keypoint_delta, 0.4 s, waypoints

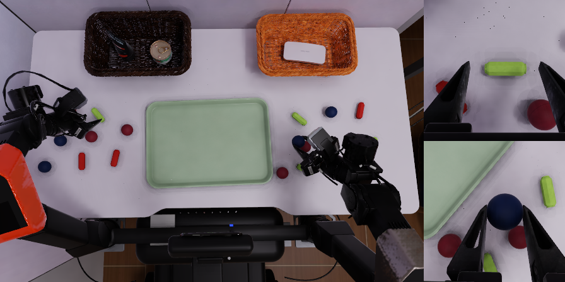R 246 773 112, -47 66 58, 76 -3 65, 34. L -351 817 210, 41 79 45, 64 10 -76, 68. Camera 874, 0 99 15, 100 0 0

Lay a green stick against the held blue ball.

R479532561451462432378463400 L499500500497499503503500496
